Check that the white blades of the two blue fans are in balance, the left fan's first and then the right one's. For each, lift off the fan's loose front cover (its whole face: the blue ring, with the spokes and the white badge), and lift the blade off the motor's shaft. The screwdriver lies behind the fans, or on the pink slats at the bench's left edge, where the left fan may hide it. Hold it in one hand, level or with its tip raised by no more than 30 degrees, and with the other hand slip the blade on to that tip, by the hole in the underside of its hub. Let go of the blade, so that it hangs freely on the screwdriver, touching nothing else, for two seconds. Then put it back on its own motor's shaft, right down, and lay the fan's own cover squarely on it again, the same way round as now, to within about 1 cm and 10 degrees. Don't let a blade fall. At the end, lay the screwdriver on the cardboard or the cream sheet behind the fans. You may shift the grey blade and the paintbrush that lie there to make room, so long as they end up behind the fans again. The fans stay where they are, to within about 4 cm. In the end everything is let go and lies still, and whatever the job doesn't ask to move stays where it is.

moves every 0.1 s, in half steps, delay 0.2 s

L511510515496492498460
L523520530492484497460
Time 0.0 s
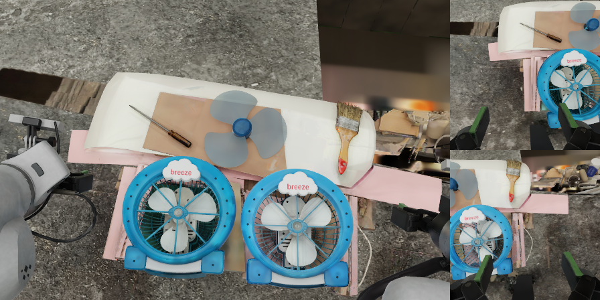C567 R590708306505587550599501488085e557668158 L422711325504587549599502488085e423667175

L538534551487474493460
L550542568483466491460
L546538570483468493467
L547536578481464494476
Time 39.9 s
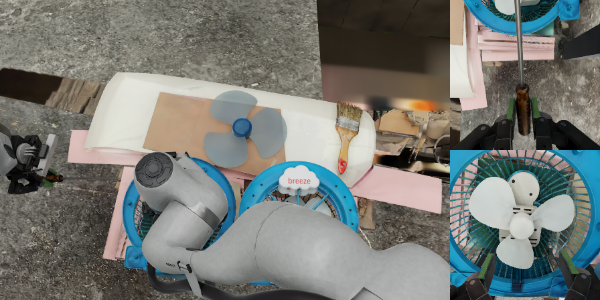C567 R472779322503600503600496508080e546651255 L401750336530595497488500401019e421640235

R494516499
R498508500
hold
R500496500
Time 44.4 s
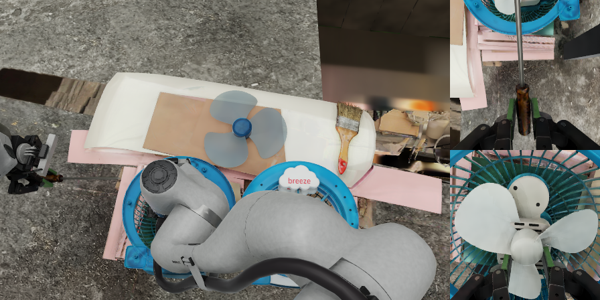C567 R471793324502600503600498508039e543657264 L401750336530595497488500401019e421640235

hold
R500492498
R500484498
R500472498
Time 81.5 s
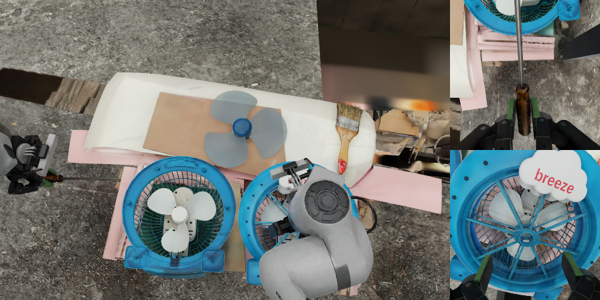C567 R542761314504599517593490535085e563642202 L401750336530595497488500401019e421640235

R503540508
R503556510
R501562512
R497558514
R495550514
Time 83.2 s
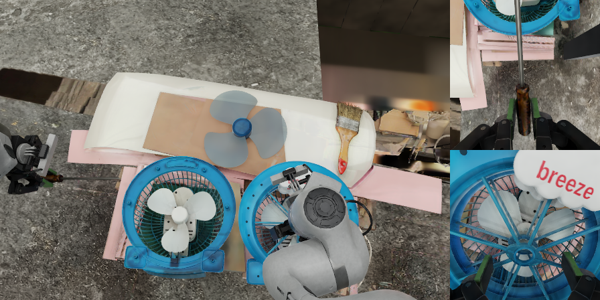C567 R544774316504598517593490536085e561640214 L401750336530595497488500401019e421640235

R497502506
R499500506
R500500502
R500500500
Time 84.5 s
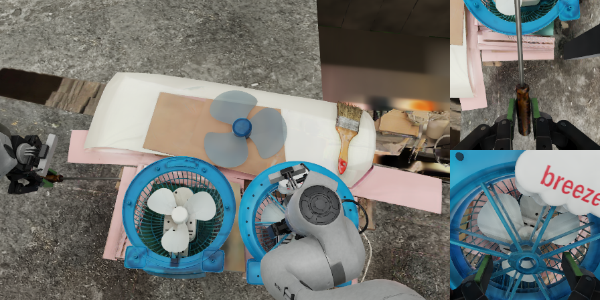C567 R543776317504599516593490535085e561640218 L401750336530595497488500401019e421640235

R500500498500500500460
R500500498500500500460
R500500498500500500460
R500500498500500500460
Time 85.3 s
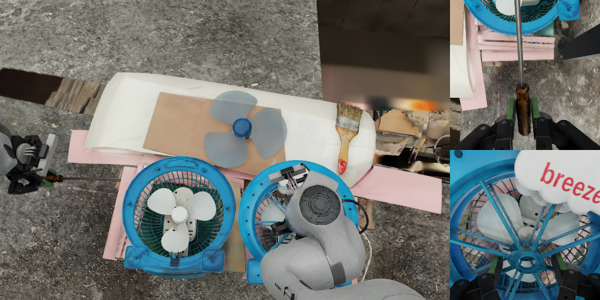C567 R543776318504599516593490535063e561640218 L401750336530595497488500401019e421640235

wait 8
R491458493
R483416487
R453416490
R425424496498500502490
R408448500
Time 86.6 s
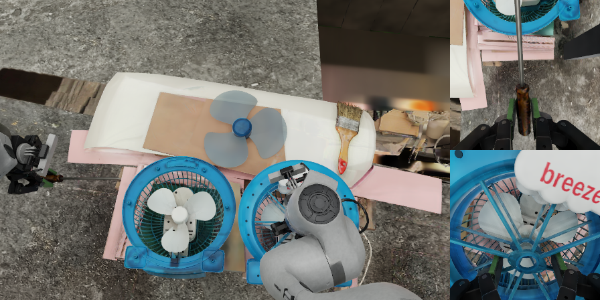C567 R542771317505599516593489535063e561640215 L401750336530595497488500401019e421640235

R400472504492502505490
R397488511490502505490
R395496515488504505490
R391502519486504505490
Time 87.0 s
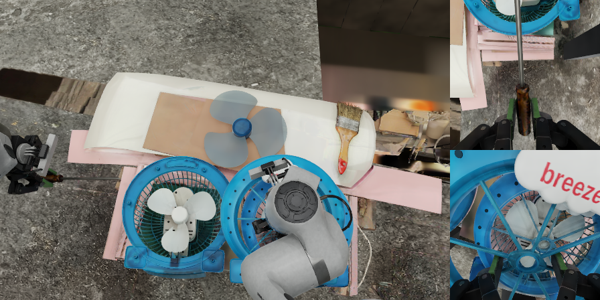C567 R531765317505598517593489535063e560640211 L401750336530595497488500401019e421640235

R389504519486504505490
R389504521486502505490
R389504521486502503490
R391502521488502503490
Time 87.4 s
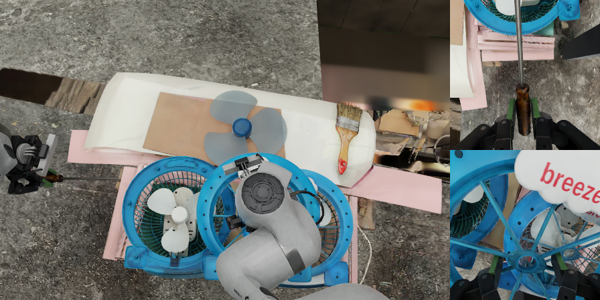C567 R515765319504599514593492535062e557640219 L401750336530595497488500401019e421640235

R393502521488502501490
R394502523488502501490
R394502523488502499490
R396504525488502499490
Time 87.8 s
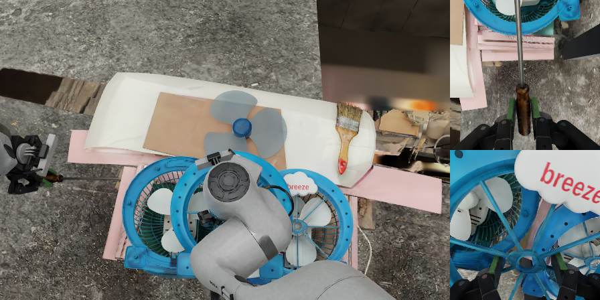C567 R500766320502599511594494535062e554641228 L401750336530595497488500401019e421640235

R396504525490502499490
R396506525490502501490
R396506525490502499490
R408528524490502499490
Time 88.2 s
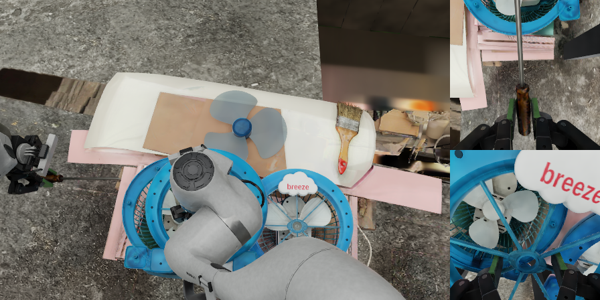C567 R487766322501600508594496534062e551643237 L401750336530595497488500401019e421640235

R418548523490502499490
R441550519490502499490
R465560515492502499490
R481560516
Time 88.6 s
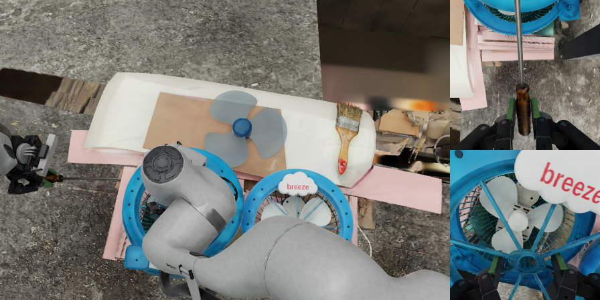C567 R474770324501600506594497534062e548647247 L401750336530595497488500401019e421640235

R491556515
R493546515
R493540515
R493532515
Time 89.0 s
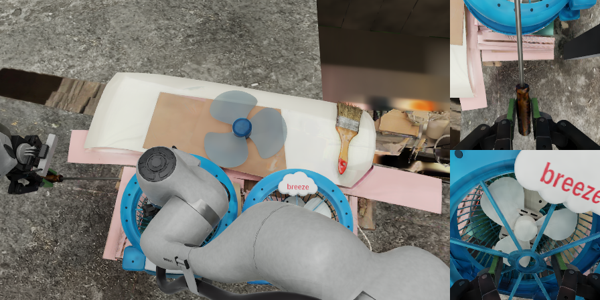C567 R471778324501600503594498534062e545650255 L401750336530595497488500401019e421640235

R495522514
R495518512
R495514512
R495510512
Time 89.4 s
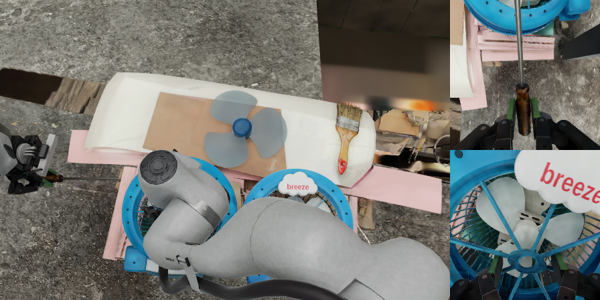C567 R471783325501600502594498534062e544652258 L401750336530595497488500401019e421640235

R495508512
R497504512
R497502512
R497502512
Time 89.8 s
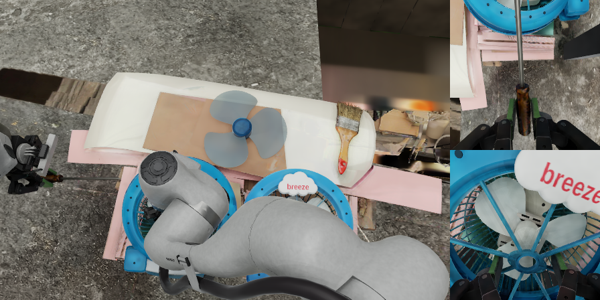C567 R471784325501600502594498534062e544653258 L401750336530595497488500401019e421640235

R497502512
R497502510
R499502506
R498506504
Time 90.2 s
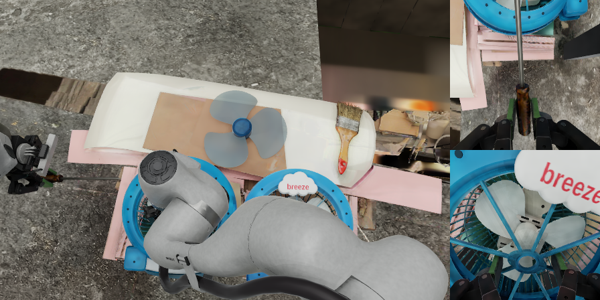C567 R471784326501600503594498533062e544653259 L401750336530595497488500401019e421640235

R500508502
R500510500
R502510500
R500508500
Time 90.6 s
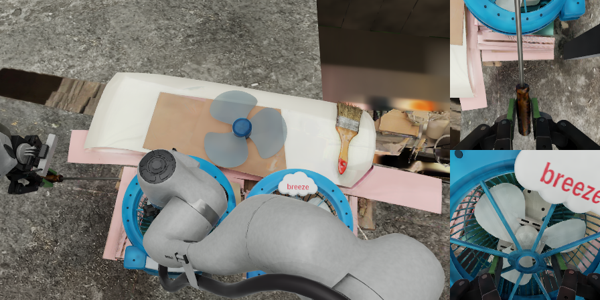C567 R471785326501600503594498533062e543654259 L401750336530595497488500401019e421640235

R500508500
R500508500
R500508500
R500506498
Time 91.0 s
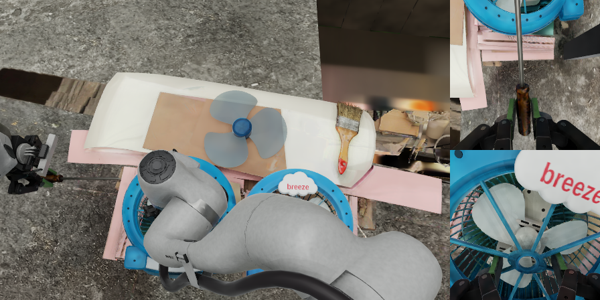C567 R471786326501600503594498533062e543654260 L401750336530595497488500401019e421640235

R500506498
R502506498
R502506498
R502506498
R502506498
R502506498
R502506498
R502506498
R502508498500500500514
R502512498
R502512498
R502510498500500500496
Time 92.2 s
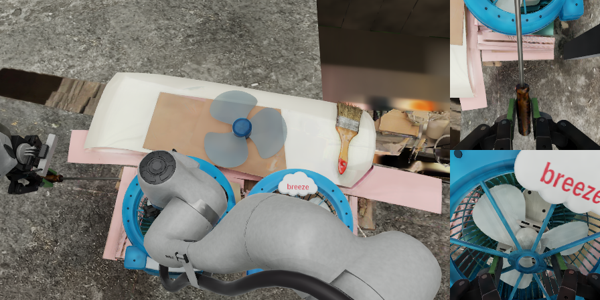C567 R470787327501600503594498533068e542655261 L401750336530595497488500401019e421640235

R504504498500500498489
R504498498500500498490
R502496496
R500494494
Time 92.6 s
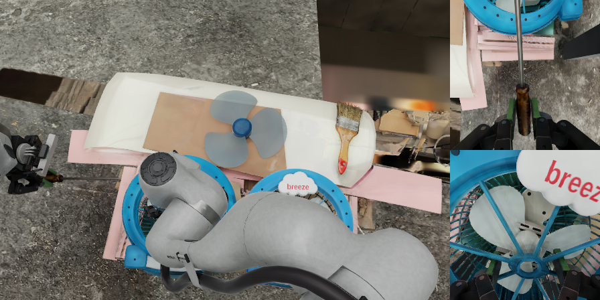C567 R471789327502600504594497533065e542655261 L401750336530595497488500401019e421640235

R502494496
R502494498
R502494498
R502494498
R502494498
R502494498
R502494498
R504494498
R504494498
R502496498
hold
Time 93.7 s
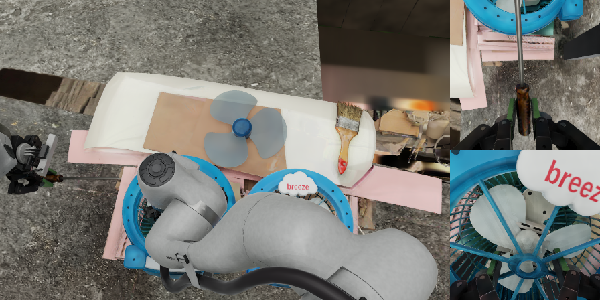C567 R471789327502600504594497533066e542655261 L401750336530595497488500401019e421640235

hold
hold
hold
R500476498498500500520
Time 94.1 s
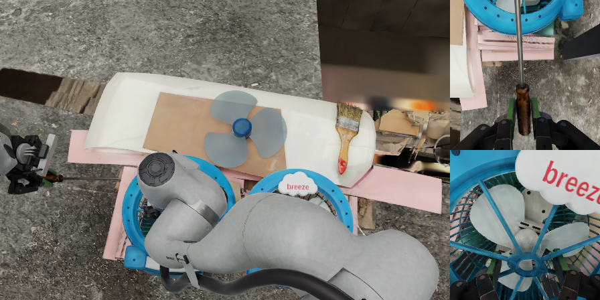C567 R471788326502600504594497533066e542655261 L401750336530595497488500401019e421640235

R500448496498500500520
R506404496500498500517
R514368495502496502508
R546388494
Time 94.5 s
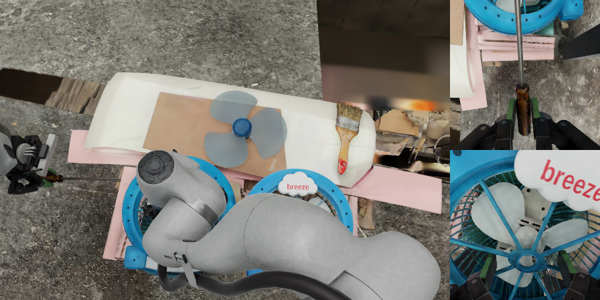C567 R471785326502600502595497532081e543653259 L401750336530595497488500401019e421640235

R578420492506496500500
R603460487506496498500
R587490485
R589502483
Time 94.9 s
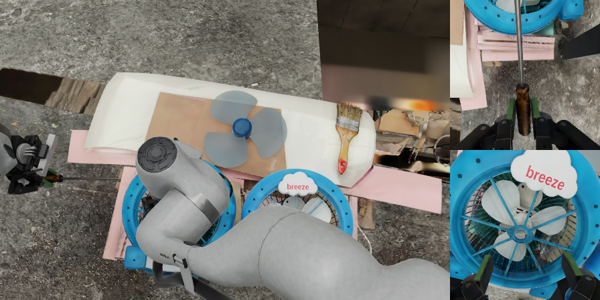C567 R475769326502600503595497532085e547647249 L401750336530595497488500401019e421640235

R589504487504496502500
R597504490506496501500
R582502495508496503500
R584500495510496503500
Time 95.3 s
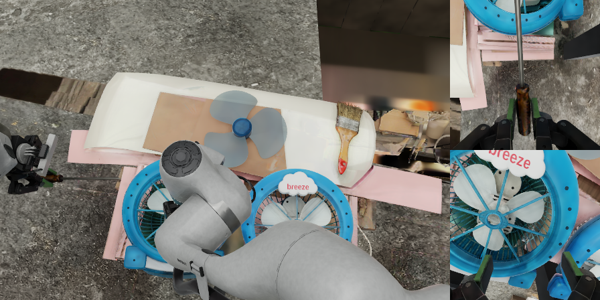C567 R489768322504600502594495533085e551644240 L401750336530595497488500401019e421640235

R588498493510496503500
R598500492510496501500
R582498495510496501500
R584498495510496501500
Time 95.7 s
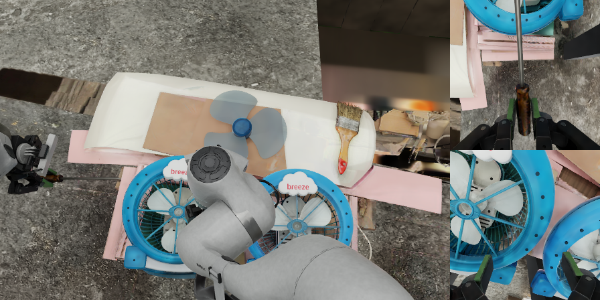C567 R499768321504600504594495533085e553642234 L401750336530595497488500401019e421640235

R586498493510496501500
R596500492510496501500
R580500495510496503500
R584498495510496503500
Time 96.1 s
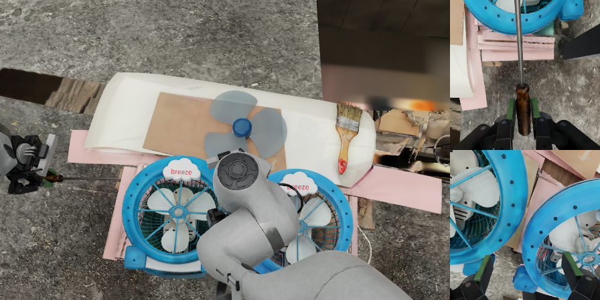C567 R513768319505600505594494533085e556641227 L401750336530595497488500401019e421640235

R588498495510496501500
R594498494510496501500
R580498497510496501500
R570498498510496501500
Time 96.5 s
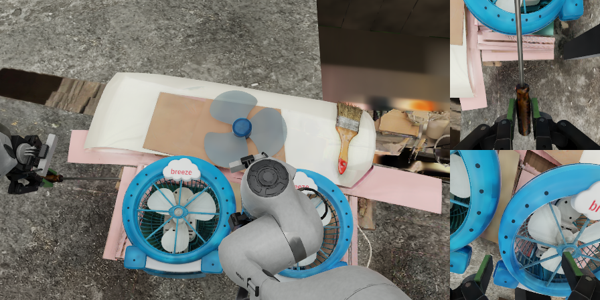C567 R525769317505600507594493533085e559640221 L401750336530595497488500401019e421640235

R560498499510494501500
R554500500510494501500
R546500502510496501500
R540500503508496499500
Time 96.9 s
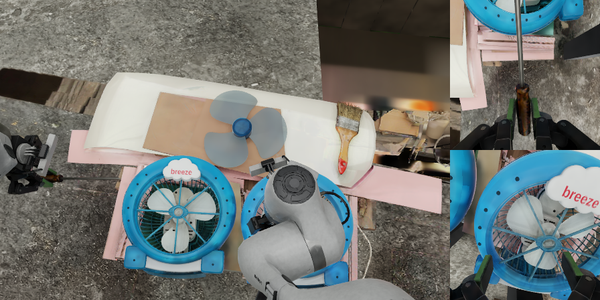C567 R533768316505600508594493533085e560640216 L401750336530595497488500401019e421640235

R535498505508496499500
R531498507508496499500
R529498508508496499500
R529500508508496499500
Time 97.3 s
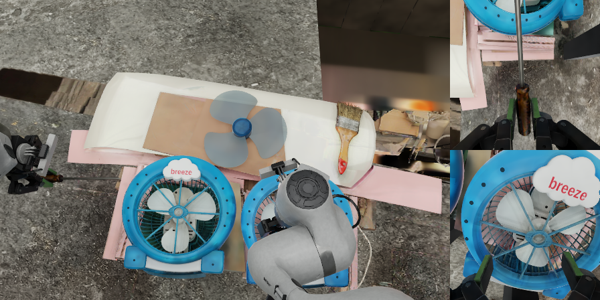C567 R538769315505600509594493533085e561640213 L401750336530595497488500401019e421640235

R531500507508496499500
R525500510508496499500
R523500510508496499500
R519498510508496499500
